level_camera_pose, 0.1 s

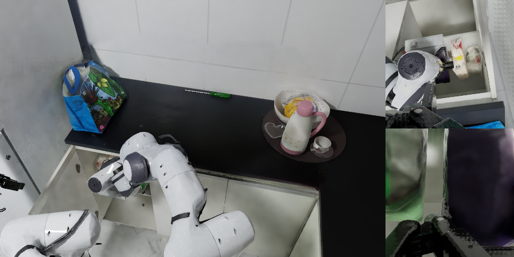R -351 1332 1025, 16 64 75, -98 1 20, 59. L -606 892 629, 19 88 43, -92 1 40, 88. Camera 1058, 0 71 70, 100 0 0
R412833506516564575402501520059 L349723407519588543408501540088

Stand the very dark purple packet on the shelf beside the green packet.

R412834506516565575402501520020
